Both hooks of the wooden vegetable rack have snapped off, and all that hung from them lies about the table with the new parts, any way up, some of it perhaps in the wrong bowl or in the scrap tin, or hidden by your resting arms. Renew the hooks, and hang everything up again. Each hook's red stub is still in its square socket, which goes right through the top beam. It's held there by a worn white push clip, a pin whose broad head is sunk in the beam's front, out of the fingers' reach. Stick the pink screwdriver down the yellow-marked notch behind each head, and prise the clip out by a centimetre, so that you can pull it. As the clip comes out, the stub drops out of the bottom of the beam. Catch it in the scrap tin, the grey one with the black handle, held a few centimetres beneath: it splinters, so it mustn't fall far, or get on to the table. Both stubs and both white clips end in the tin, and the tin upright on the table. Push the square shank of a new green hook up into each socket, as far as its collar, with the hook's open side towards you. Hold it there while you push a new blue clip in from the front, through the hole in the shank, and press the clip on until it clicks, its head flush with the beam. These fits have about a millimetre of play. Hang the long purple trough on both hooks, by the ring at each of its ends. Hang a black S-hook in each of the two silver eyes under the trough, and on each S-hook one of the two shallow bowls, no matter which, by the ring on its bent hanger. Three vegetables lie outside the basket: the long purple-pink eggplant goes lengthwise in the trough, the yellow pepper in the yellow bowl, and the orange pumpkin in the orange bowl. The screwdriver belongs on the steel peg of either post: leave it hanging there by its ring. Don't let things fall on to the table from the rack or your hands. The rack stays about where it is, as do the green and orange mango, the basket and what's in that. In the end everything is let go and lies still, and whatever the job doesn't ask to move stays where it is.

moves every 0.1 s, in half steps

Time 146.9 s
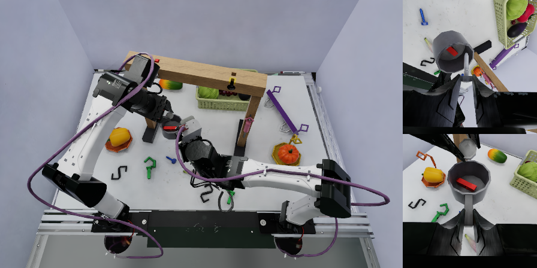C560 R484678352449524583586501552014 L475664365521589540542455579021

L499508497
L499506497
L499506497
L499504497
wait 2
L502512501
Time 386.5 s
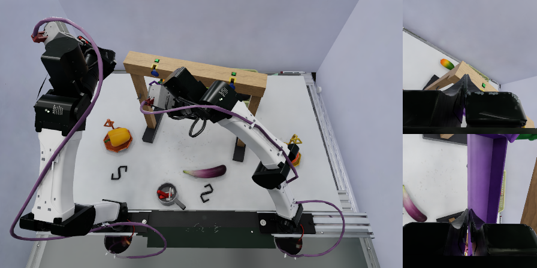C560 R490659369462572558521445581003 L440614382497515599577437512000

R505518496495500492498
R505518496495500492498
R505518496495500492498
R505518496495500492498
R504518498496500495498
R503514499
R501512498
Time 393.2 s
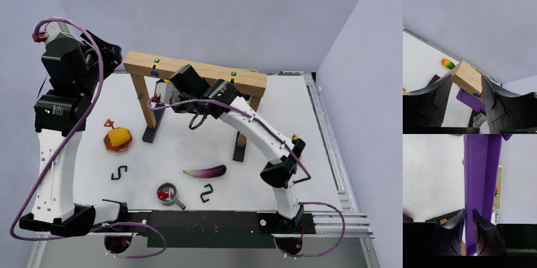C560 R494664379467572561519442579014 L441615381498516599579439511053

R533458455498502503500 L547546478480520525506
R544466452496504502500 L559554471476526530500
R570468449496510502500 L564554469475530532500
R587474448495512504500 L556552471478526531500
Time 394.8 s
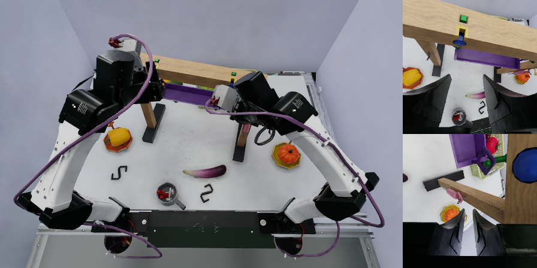C560 R540656363481572566537443573014 L469635369526548584596475484055

R568520479494510499500 L529528483487516520500
R564514474494508501500 L528532482487516520500
R564518474493508500500 L530530479489516521500
R578528469492510497500 L540534473488520523500
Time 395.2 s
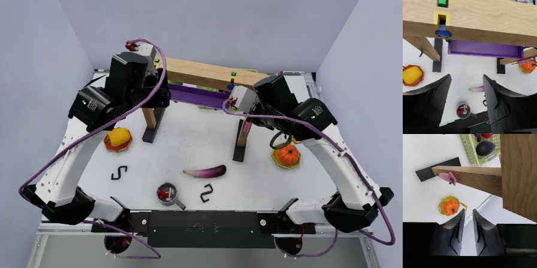C560 R552656361487572568544442569014 L474640367529555578596482477055

R562526473492506497500 L533528478490516520500
R560524469494506499500 L529530480489516521500
R560524469493506500500 L527532479489516521500
R572532467491508499500 L538534474488522523500
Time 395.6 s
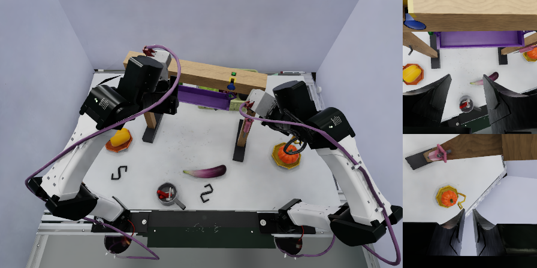C560 R564657357492571570548441565014 L479644364531561573594488469055

R555526473491504499500 L530528479490518520500
R552526469494506499500 L530530479489518521500
R552528469494508499500 L530532474489518521500
R567536464493514500500 L538534470490522524500
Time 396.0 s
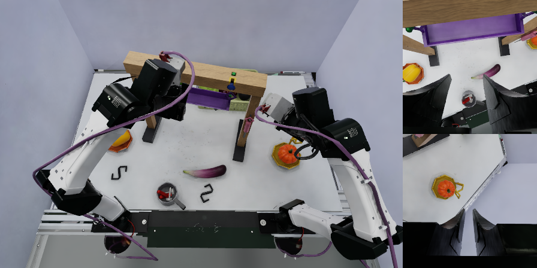C560 R576658353499571571553440560014 L485649361533567566592494461055

R556528471494514501500 L530532474490518520500
R526524481494504501500 L535540470490522524500
R497524493492494502500 L541548464487526528500
R487528501489492503500 L537540467490524524500
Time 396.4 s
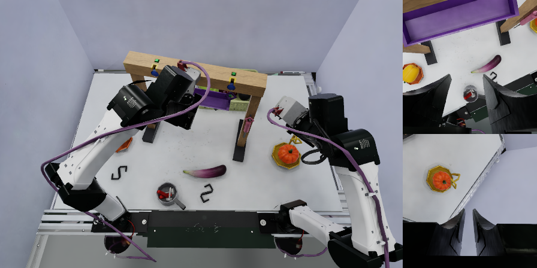C560 R582658349504569572557439555014 L491655357533574559587501451055

R486526503489492503500 L543548465487526528500
R486526503489494503500 L541552464486528529500
R489526503489494503500 L535542467490524524500
R489526503490496501500 L539552463486528526500
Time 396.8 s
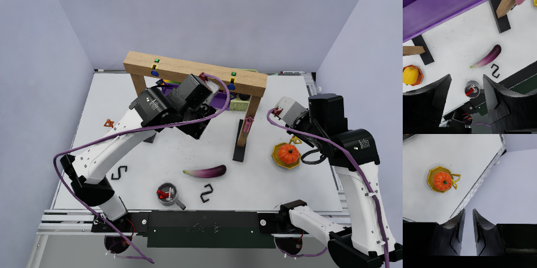C560 R582658349503569572556439556014 L498662353531580551580507440055

R490524501492496502500 L541558462486530526500
R490524501490496501500 L533550466485526524500
R492526502490496501500 L537558464484530525500
R491526504490496501500 L537566464483532527500
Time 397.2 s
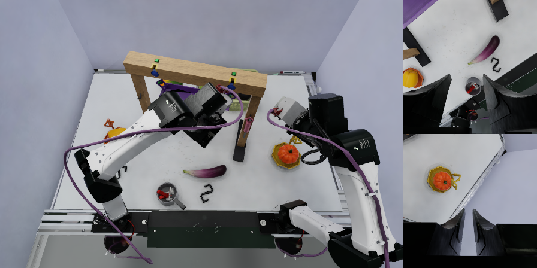C560 R582658349503569572556439556014 L504670350528586543571511431055

R492524502490496501500 L530554467486530522500
R489526503490496501500 L533564466484532525500
R489524503490496501500 L530574467483534527500
R490524501492496502500 L524570470484530525500
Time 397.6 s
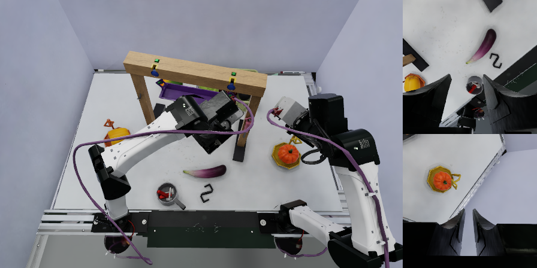C560 R582658349503569572556439556014 L509678347525590534560513421055

R492524502492498502500 L525582468481534526500
R492524502492496502500 L525586468480536528500
R491526504489496503500 L523574472483532523500
R491524504489496503500 L526584474482534524500
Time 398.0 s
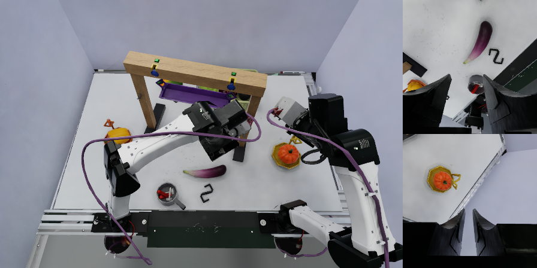C560 R582658349503569572556439556014 L513688345520595525547513413055

R489524503489496503500 L523590472480536525500
R490522501492496502500 L519578474482532522500
R490522501492496502500 L516588475481532523500
R490522501492496502500 L513592475478534524500
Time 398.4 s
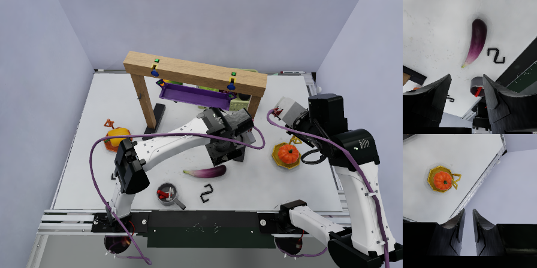C560 R582658349503570572556440557014 L516699343514598516534510406055

R491524504492496502500 L512584477479532522500
R491522504492496502500 L508588479479532522500
R491524504492496502500 L504582482481528519500
R491524504492496502500 L502574482482526517500
